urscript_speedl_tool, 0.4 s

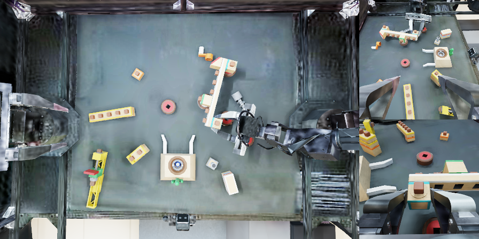R 112 618 13, -84 49 22, 27 2 96, 31. L -251 393 2, 78 62 -2, -3 0 -100, 60. Camera 700, -2 100 4, 100 2 0

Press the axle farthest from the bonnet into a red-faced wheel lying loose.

speedl(in_tool([-0.059, 0.051, -0.040, 0.00, 0.00, 0.00]), a=5) # right
rq_move(253) # right
speedl(in_tool([0.000, 0.000, 0.000, 0.00, 0.00, 0.00]), a=5) # left
rq_move(1) # left
